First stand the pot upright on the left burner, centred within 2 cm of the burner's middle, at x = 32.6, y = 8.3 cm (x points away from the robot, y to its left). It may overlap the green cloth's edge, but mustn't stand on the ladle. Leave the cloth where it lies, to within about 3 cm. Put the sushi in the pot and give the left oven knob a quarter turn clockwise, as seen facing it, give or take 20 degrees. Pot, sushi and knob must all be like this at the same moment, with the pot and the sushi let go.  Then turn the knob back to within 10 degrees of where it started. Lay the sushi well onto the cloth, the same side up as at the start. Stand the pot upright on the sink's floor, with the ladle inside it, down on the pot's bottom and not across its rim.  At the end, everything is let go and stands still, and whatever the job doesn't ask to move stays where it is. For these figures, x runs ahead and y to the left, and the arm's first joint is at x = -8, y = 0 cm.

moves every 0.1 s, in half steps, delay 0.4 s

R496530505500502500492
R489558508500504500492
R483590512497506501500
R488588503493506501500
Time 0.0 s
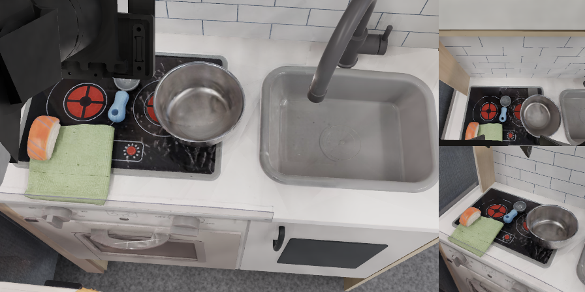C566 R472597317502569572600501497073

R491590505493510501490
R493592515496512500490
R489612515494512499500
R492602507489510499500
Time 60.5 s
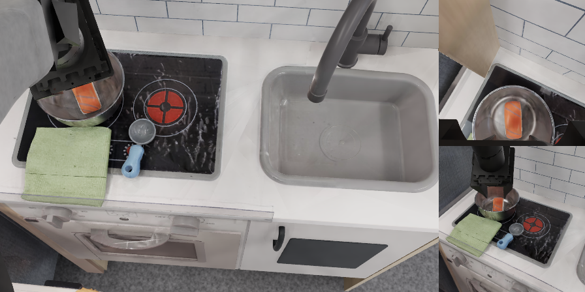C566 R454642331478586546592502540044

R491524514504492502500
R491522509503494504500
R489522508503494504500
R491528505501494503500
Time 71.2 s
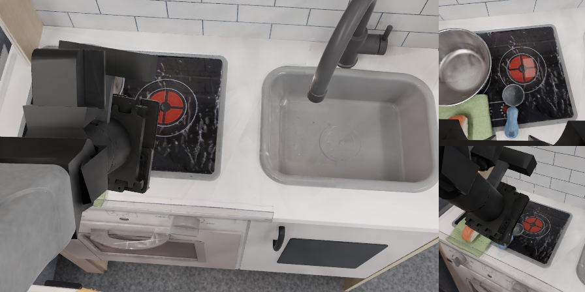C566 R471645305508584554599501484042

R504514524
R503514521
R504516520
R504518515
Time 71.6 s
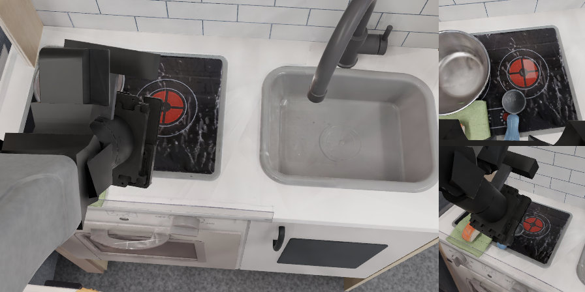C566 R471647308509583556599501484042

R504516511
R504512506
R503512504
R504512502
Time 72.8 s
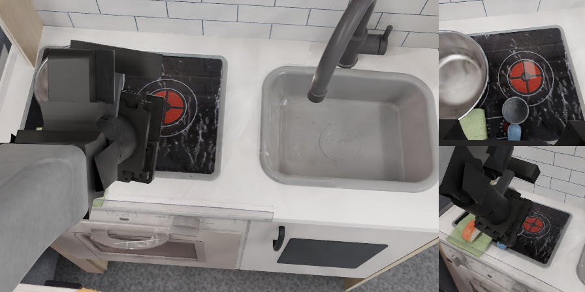C566 R471650310509582556599500483042

R500496504
R500496504
R500496504
R500496504
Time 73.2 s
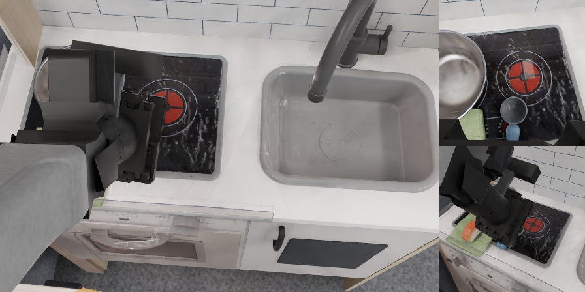C566 R471650310510583556598500483042

R500496504
R500496504
R500496504
R498496504
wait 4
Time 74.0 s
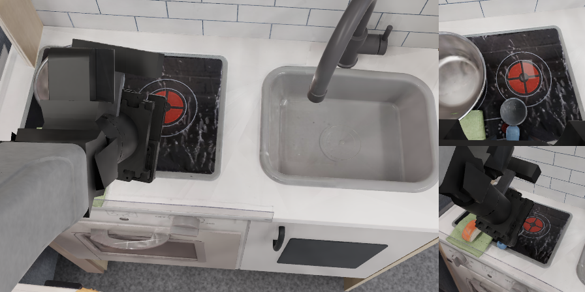C566 R471650311510582556598500482042

R499502497500500500466
R499500497500500500466
R501500498500500500479
R501502498500500500495
hold
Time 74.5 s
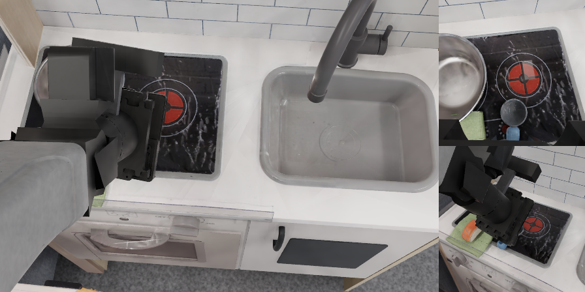C566 R471650311510582556598500482023

hold
R499466497500500500505
R499430497
R489400508499504502500
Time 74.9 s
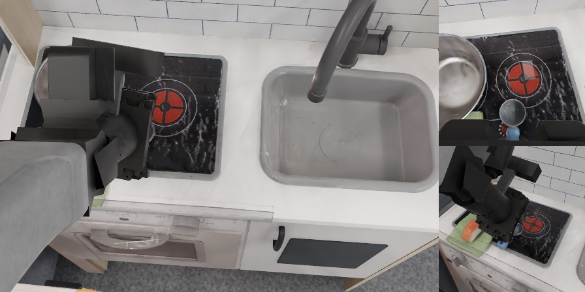C566 R471650311510582556598500482014

R479384521500508500500
R461422531496512500500
R446470526488514501500
R444508520481518502500
R448530522478522501500
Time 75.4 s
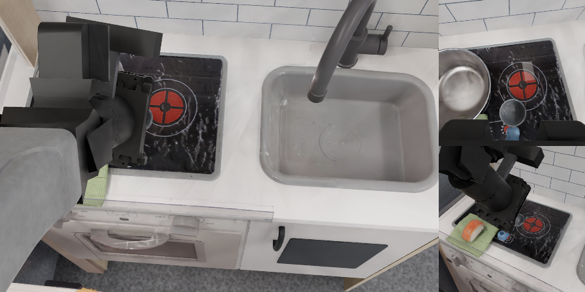C566 R471637316511580559598501480014

R449526529480524500500
R451512534487524500500
R461526531491522500500
R476544518492518498500
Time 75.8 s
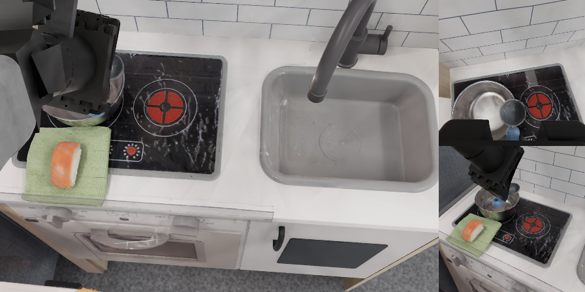C566 R460632326513581557597502474014

R489556504488514497500
R496556500490510498500
R496542503496508498500
R497532507
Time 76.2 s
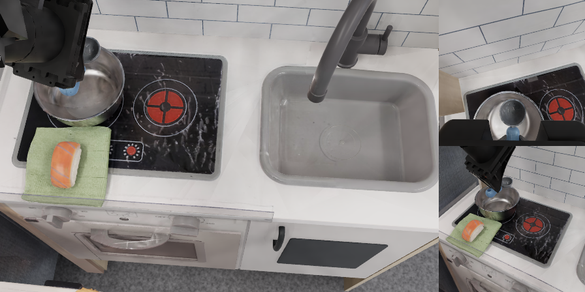C566 R453634333517582555594502467014

R497528507
R496534503
R497536496
R498540490
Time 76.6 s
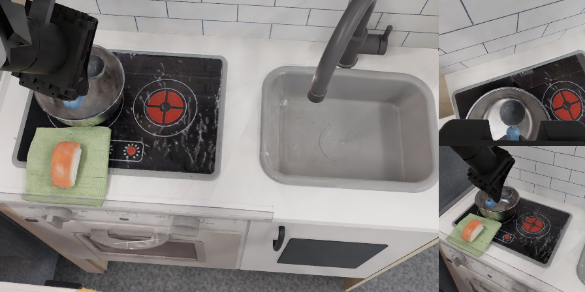C566 R453641333520584550593500462014

R498544486495500497500
R498544486495500497500
R498538486495500497500
R498532486
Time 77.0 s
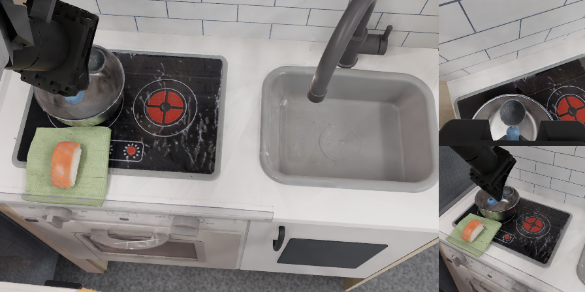C566 R453643335520583552592501462014

R498526486
R499526484
R499526484494498499500
R500526482494498499500
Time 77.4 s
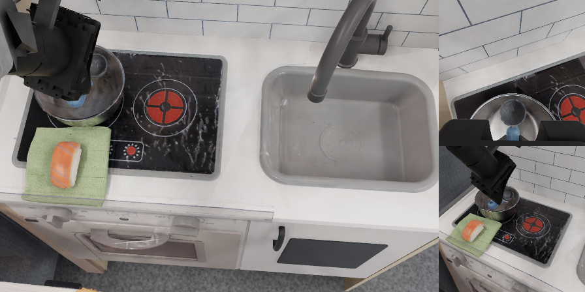C566 R453645335521583552592501461014

R499522484494498499500
R498514490
R499506497
hold
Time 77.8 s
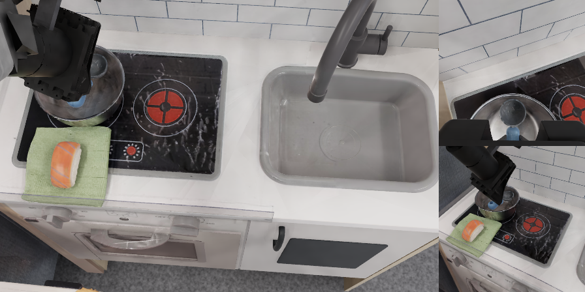C566 R453646334521583552592501461014

hold
hold
hold
R500500500500500500520
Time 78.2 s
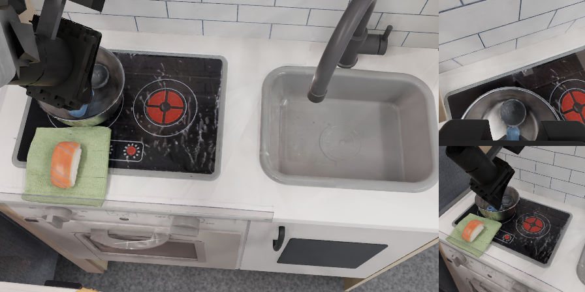C566 R453648333521584550592500462014

R500500500500500500520
R500500500500500500513
hold
hold
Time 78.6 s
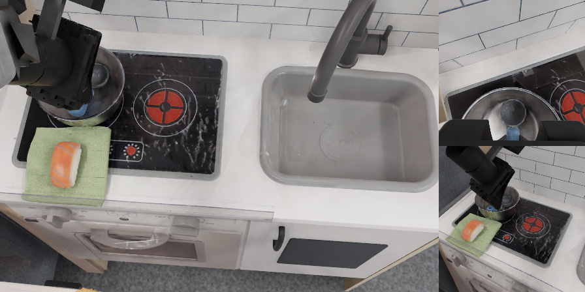C566 R453648333521584550592500462020

hold
hold
R500462500
R501426503
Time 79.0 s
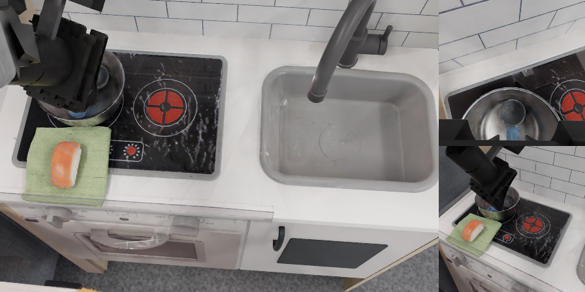C566 R453648333521584550592500462034

R516398490502500505500
R530374483508500511500
R539392472512500517506
R544428467512500517506
R536472460507496514500
R523500460501494512500
R514494475504492511500
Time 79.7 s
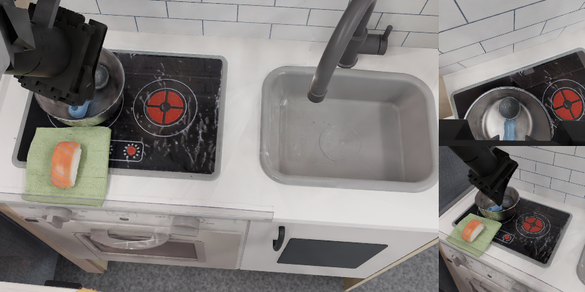C566 R457635332518582554591506460038

R510476493511492510500
R510464502516494508500
R509464504516494508500
R511470501515496507500
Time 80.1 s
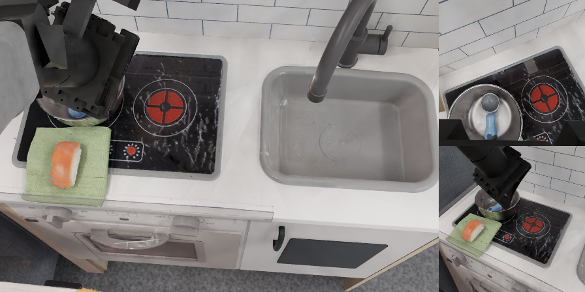C566 R462638324515585550591509459040

R512474499513496506500
R509474500511496505500
R503470504512496503500
R501468507512496503500
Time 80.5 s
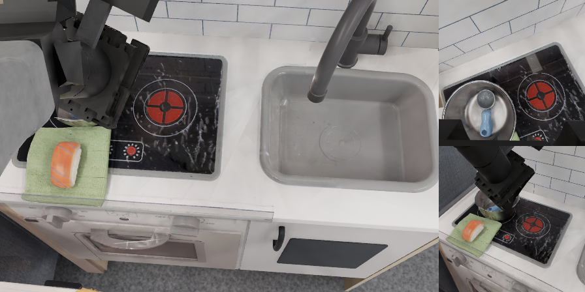C566 R464637323511584553590513459040

R501470507511496501500
R501472507509496500500
R502472505509496500500
R502476505508498502500
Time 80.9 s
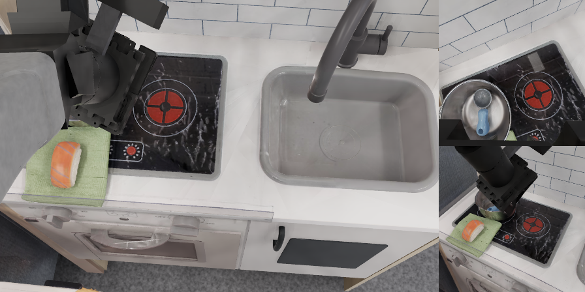C566 R464637322510584554590515460040

R503482504
R502494501
hold
R498504499
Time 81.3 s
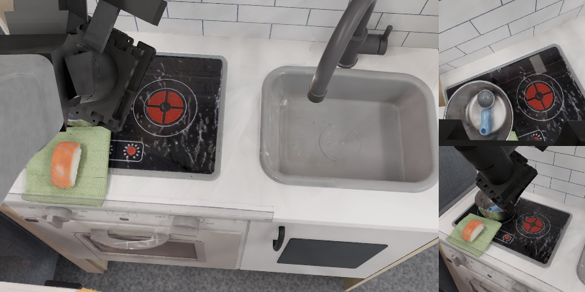C566 R464634323509582557591517462040

hold
hold
hold
hold
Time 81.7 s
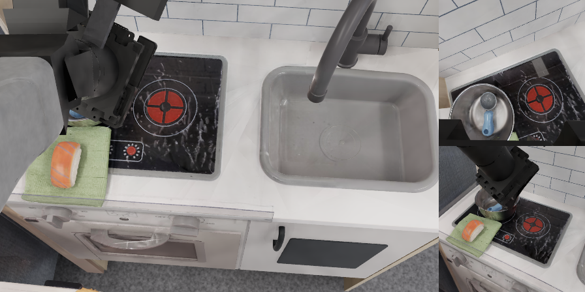C566 R464633324508581558591518462040

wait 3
R503516512
R506530525
R506530525
R505536527
R506528529
R504522529
R504524524
R501522521
R500522518
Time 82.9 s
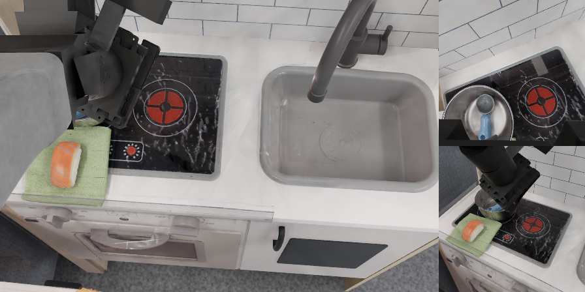C566 R465639326509582556591517461040

R501520512
R501524507
R500528504
R501534503
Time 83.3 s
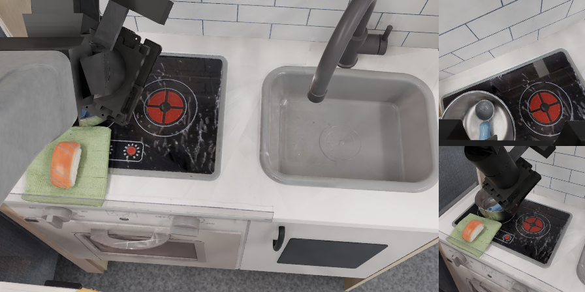C566 R465641328509581558591518462040

R499536502
R499528502
R499520502
R500516500
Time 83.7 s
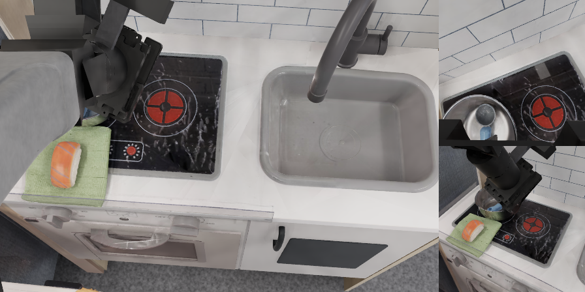C566 R465642329508581559591518462040

R500516500
R501516498
R501514498
R501510498
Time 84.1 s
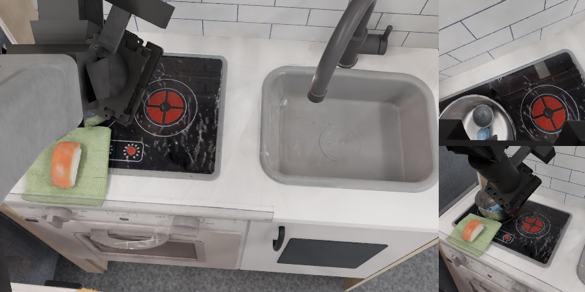C566 R465644330508581558591518462040

R501504498
hold
hold
hold
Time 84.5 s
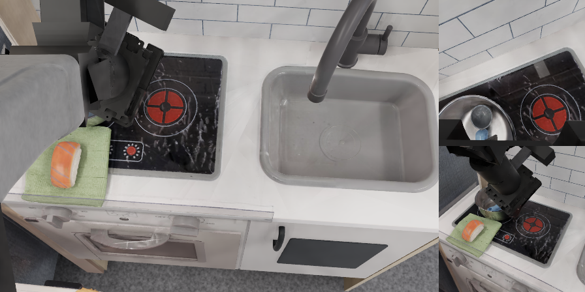C566 R465646330508581557591518462040

hold
R500500500501500498460
R500498500501500498460
R500498500500500500474
R502498501500500500495
hold
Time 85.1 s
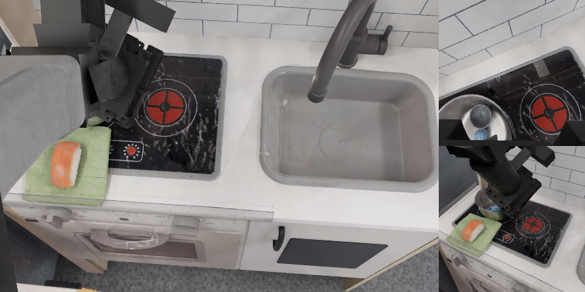C566 R465646330509581557591518462015

hold
hold
R506470496
R511440496
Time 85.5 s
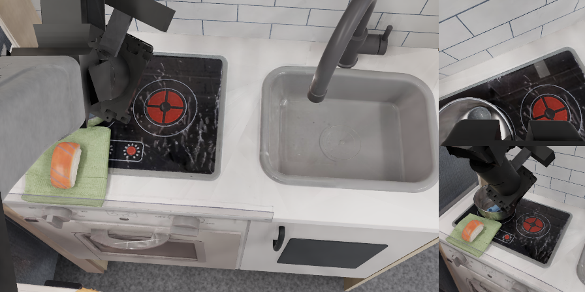C566 R465646330508581558591518462004

R538436489
R567436485
R585444482
R561456487
R552460487504494500496
R551460484506494501496
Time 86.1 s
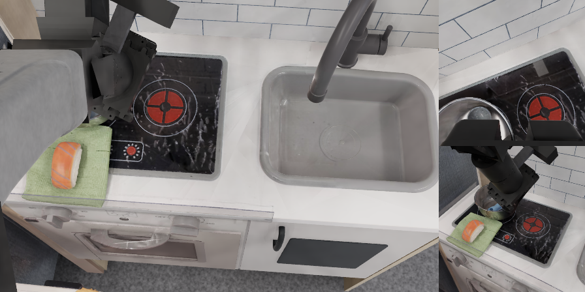C566 R472642328510583556590517460004

R566458478508496502496
R558462481509498500496
R553468472507498499496
R547476460506496501496
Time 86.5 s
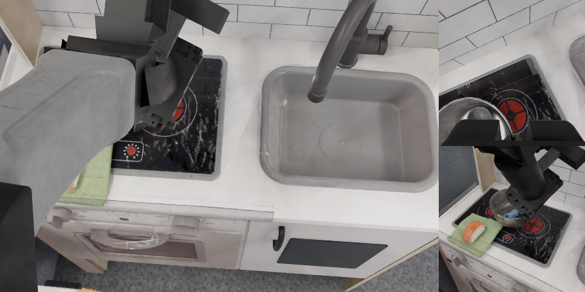C566 R482641324510584554590516459004

R554478450505498503496
R546478462
R548476463506500501496
R546476462506498501496
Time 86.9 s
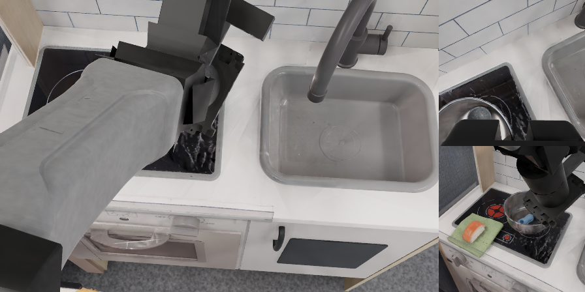C566 R493640320511583555589516457004

R555478453506500501496
R545478459
R546478462504500500496
R548480463504500500496
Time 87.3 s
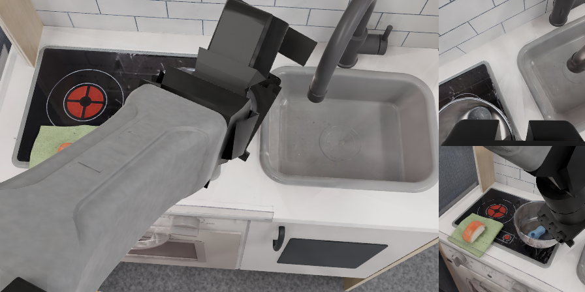C566 R503640313512583555587517455004

R558480461504502500496
R550480468
R554480474504504500496
R558480479504504500496
